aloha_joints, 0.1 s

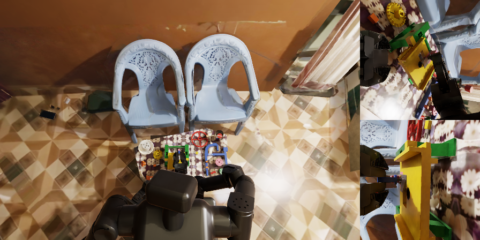R joints -45 -23 116 -91 115 29 75, 389 -2 115, 87 10 -48, -12 99 1, 10. L joints 38 32 -19 -107 6 -5 -6, 247 110 87, 69 -53 -50, -61 -79 0, 0. Camera 35 -27 1405, 43 2 -90, 2 -100 -1
[0.667, 0.556, -0.332, -1.870, 0.103, -0.079, -0.113, 0.00, -0.782, -0.398, 2.017, -1.593, 2.011, 0.513, 1.301, 0.12]

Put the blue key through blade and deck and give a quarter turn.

[0.651, 0.526, -0.356, -1.817, 0.079, -0.146, -0.107, 0.00, -0.784, -0.399, 2.018, -1.596, 2.012, 0.513, 1.304, 0.00]
